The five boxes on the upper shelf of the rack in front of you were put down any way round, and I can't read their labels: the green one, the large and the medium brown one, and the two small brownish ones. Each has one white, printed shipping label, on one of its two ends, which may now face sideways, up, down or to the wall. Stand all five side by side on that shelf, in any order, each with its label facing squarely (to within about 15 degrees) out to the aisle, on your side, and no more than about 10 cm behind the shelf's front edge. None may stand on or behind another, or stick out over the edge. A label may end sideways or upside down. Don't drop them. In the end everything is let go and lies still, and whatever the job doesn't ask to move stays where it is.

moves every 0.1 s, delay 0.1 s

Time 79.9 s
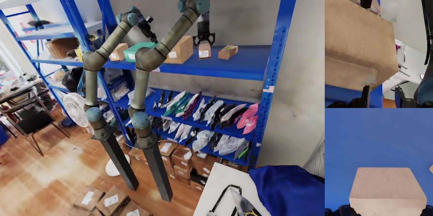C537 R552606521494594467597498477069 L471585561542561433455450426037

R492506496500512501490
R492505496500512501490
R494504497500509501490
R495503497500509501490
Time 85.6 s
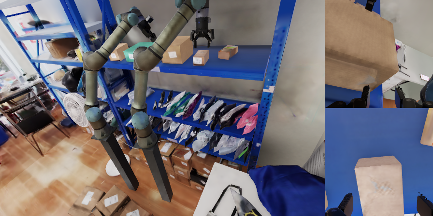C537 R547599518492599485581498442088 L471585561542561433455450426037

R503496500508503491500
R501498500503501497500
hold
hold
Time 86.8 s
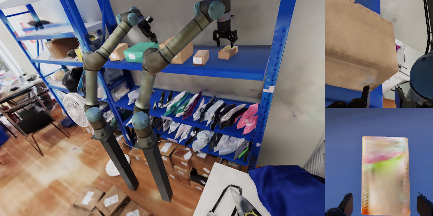C537 R585606520512598512570500429088 L471585561542561433455450426037

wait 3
R501499500501500501500
R502499500
R503505502
R505511505
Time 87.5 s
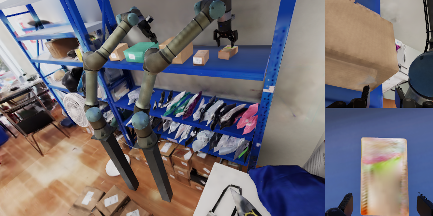C537 R586605520512598513570501429088 L471585561542561433455450426037

R507514507
R506513507
R504509504
R504509504
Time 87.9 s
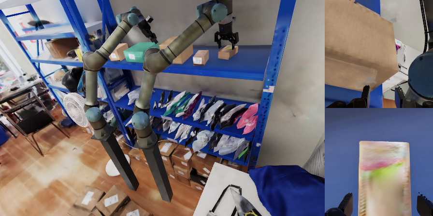C537 R588610522512598513570501429088 L471585561542561433455450426037

R504508505
R504509505
R504509505
R504508505
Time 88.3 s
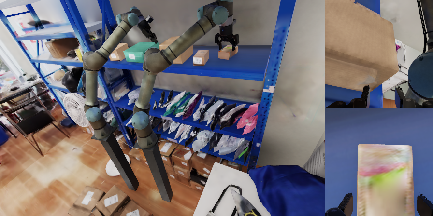C537 R589612523512598513570501429088 L471585561542561433455450426037

R505509505
R503506503
R503506503
R503506503
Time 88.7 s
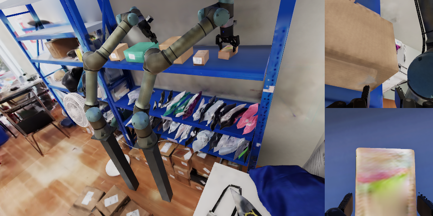C537 R590614525512598513570501429088 L471585561542561433455450426037

R503506503
R502506503
R502505503
R501504502500500500460
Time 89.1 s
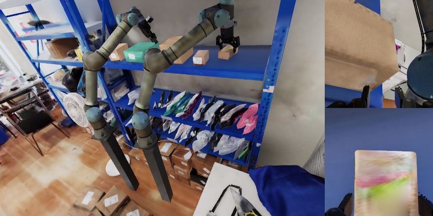C537 R591616525512598513570501429088 L471585561542561433455450426037

R501502501500500500460
R500501501500500500460
R500500501500500500460
R500500501500500500460
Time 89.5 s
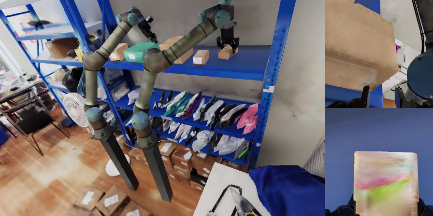C537 R592617526512598513570501429072 L471585561542561433455450426037

R500500501500500500460
R500500501500500500460
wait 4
R500494500
R500488500
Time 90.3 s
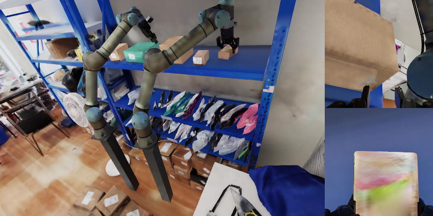C537 R592617526512598513570501429072 L471585561542561433455450426037

R500484500
R500490499
R500496499
hold
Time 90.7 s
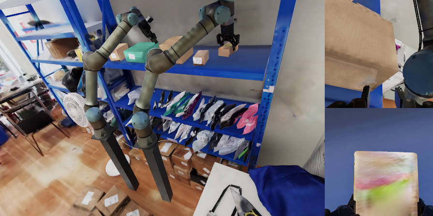C537 R592612526512598513570501429072 L471585561542561433455450426037

hold
R498498497499508500490
R497496495499517500490
R496494494499523500490
R496494494500522499490
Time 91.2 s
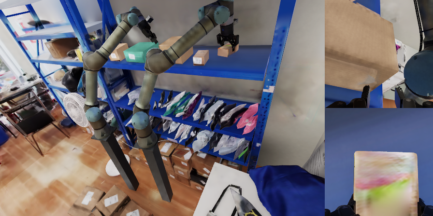C537 R591612525512599511563501423072 L471585561542561433455450426037

R496496494500522499490
R495497494500522499490
R495498494500523500490
R495498494500522500490
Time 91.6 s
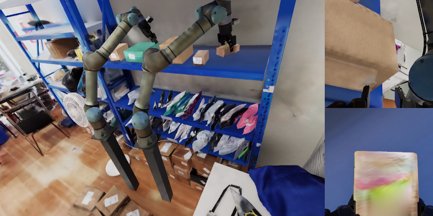C537 R590611522515599506535500406072 L471585561542561433455450426037

R496498494500522500490
R495497494500522500490
R495498493499523500490
R495498493499523501490
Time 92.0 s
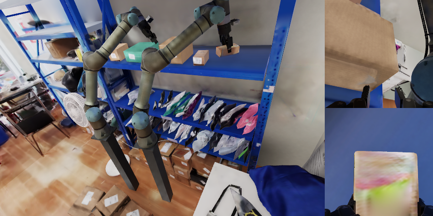C537 R588611520516599501507500400072 L471585561542561433455450426037

R494499494499522501490
R495498494500522500490
R495500494500522500490
R494499493500522500490
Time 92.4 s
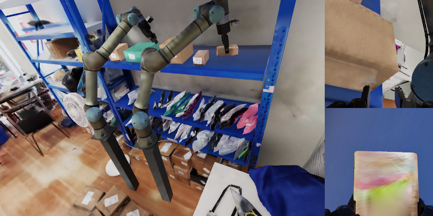C537 R587611518515599496482499402072 L471585561542561433455450426037

R494499493500522500490
R494498493500522500490
R494499493500523500490
R494498494500523500490
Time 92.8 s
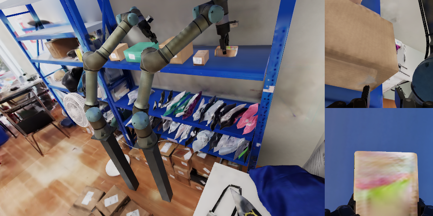C537 R585611515513599492451499413072 L471585561542561433455450426037

R495500494499523500490
R495500494499522500490
R495500493499522500490
R495500493500522499490
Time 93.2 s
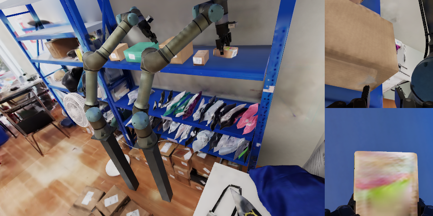C537 R583611512510599488428499430072 L471585561542561433455450426037

R495500492500522499490
R495500492500522500490
R494498492500523500490
R495499492500523500490
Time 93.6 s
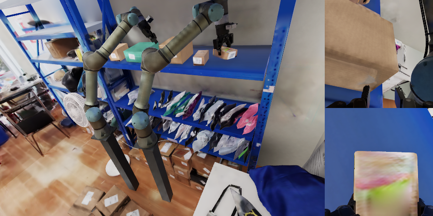C537 R581611510506599485411499454072 L471585561542561433455450426037

R495500491500523500490
R495500492499522500490
R495500492499522499490
R494500493499522499490
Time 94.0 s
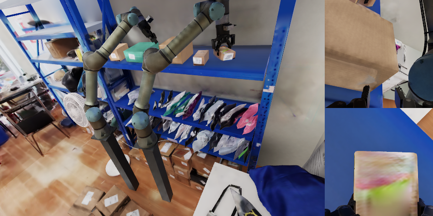C537 R579611507502599484403499478072 L471585561542561433455450426037

R494499492500523499490
R493498492500523500490
R494500492500523500490
R494501493500522500490
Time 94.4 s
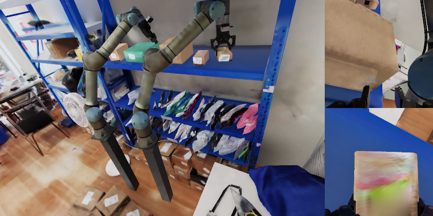C537 R577611504498599483401500510072 L471585561542561433455450426037

R495501494500521499490
R495501494500520500490
R496501495500515500490
R496502496500512500490
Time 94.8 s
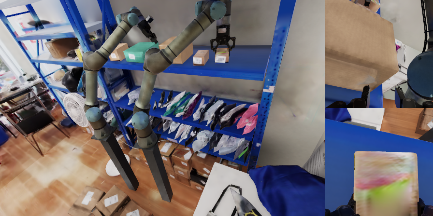C537 R575611502494599484407500536072 L471585561542561433455450426037

R497503497500511500490
R497502497500512500490
R497501497500511500490
R499504498500506500490
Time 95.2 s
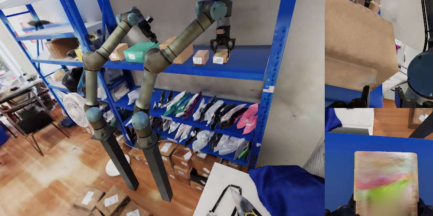C537 R574612501492598485412500548072 L471585561542561433455450426037

R499504499
R500503499
R500501500
R500502500
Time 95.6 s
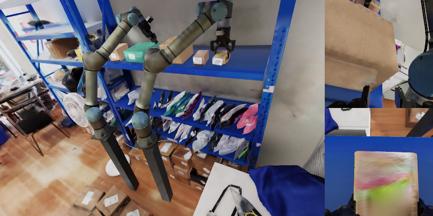C537 R574614500490598485415499552072 L471585561542561433455450426037

R500501500
R500502500
hold
R500501500
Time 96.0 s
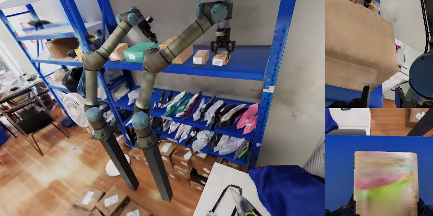C537 R574615500490598485415499552072 L471585561542561433455450426037

R500501500
R500502500
hold
R500501500
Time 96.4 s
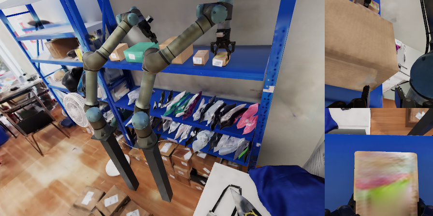C537 R574616500490598485415499552072 L471585561542561433455450426037

R500501500
hold
hold
hold
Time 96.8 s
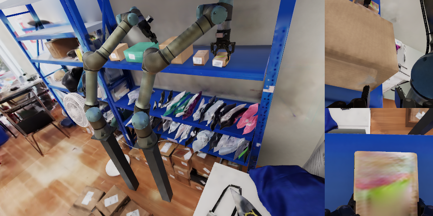C537 R574617500490598485415499552072 L471585561542561433455450426037

hold
hold
hold
hold
R500500500500500500517
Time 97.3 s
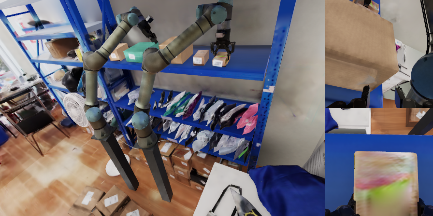C537 R574616500491598485415500552072 L471585561542561433455450426037

R500500500500500500517
R500500500500500500517
R500500500500500500512
hold
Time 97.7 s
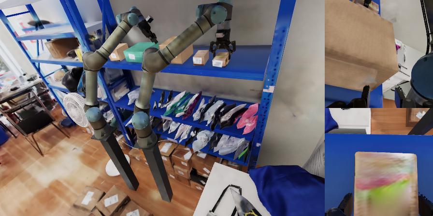C537 R574616500491598485415500552088 L471585561542561433455450426037

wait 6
R499495499
R498489497
R498484496
R498486496
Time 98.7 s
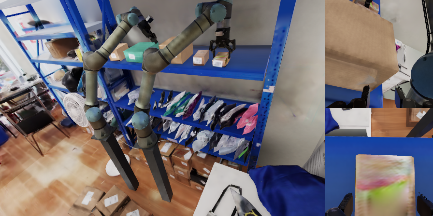C537 R573614500491599485415500552088 L471585561542561433455450426037

R499490498
R498491497
R498489497
R498486496
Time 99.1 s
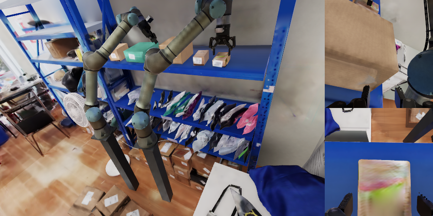C537 R573609499491599485415500552088 L471585561542561433455450426037

R498486496
R499491497
R500491499505500498500 L500500500500500500508
R501491501510501495500 L500500500500500500508
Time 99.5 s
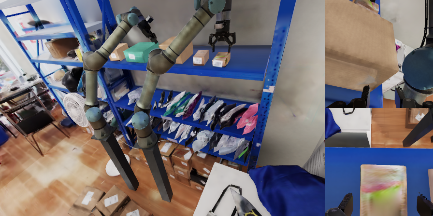C537 R572604497491599486415500552088 L471585561542561433455450426037

R501489501512501494500 L500500500500500500507
R500490501511501494500 L500500500500500500524
R500491500509500495500 L500500500500500500523
R500491500509500495500 L500500500500500500522
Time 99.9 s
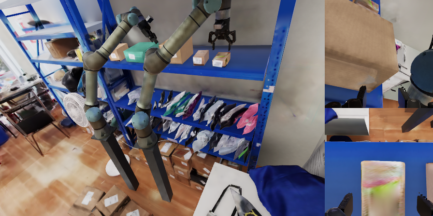C537 R572601498497600498415498553088 L471585561542561433455450426047

R500492501508500495500 L500500500500500500508
R500493501507500495500 L500500500500500500519
R500493501506500496500 L500500500500500500519
R501493500506500496500 L500500500500500500517
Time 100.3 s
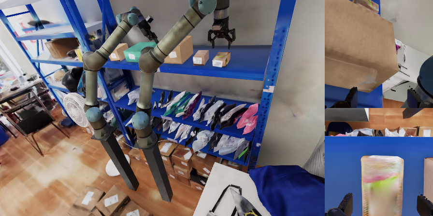C537 R572598498504599510415498553088 L471585561542561433455450426077

R501495500506500497500
R500495500505500497500
R500496500504500497500
R500496500503500497500
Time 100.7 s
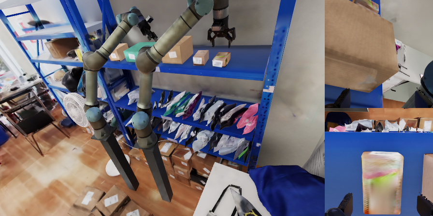C537 R573596498508598517415498553088 L471585561542561433455450426087

R500497500503500498500
R500497501503500498500
R500497501503500498500
R500497500503500498500
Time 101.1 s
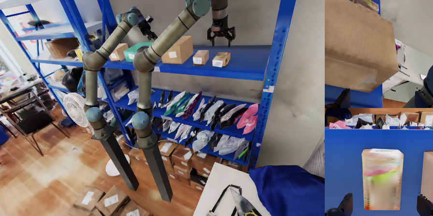C537 R572594498511597521415499553088 L471585561542561433455450426087

R501497500503500498500
R500497500503500498500
R500497501502500498500
R500497500502500498500
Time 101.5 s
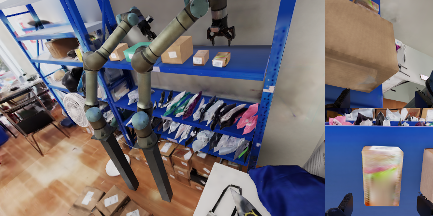C537 R573593498514596525415499553088 L471585561542561433455450426087

R501498500502500498500
R500497500503500498500
R500498500503500498500
R500497500503500498500
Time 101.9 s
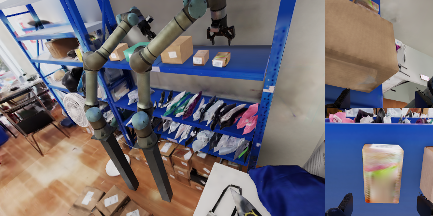C537 R573592498516595527415499553088 L471585561542561433455450426087

hold
hold
hold
hold
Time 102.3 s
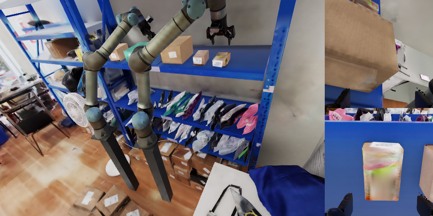C537 R573592498518594529415499553088 L471585561542561433455450426087

hold
hold
hold
hold
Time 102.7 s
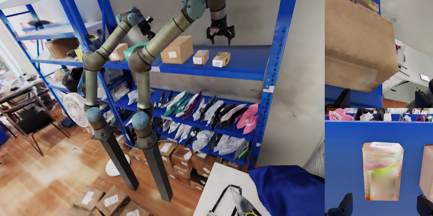C537 R573592498518594529415499553088 L471585561542561433455450426087

hold
hold
hold
hold
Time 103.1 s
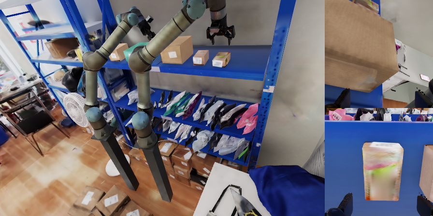C537 R573592498518594529415499553088 L471585561542561433455450426087

hold
hold
hold
hold
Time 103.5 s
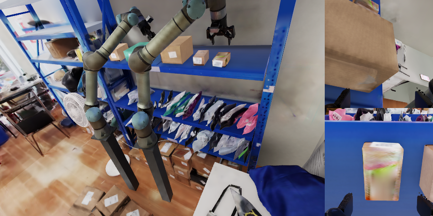C537 R573592498518594529415499553088 L471585561542561433455450426087

done
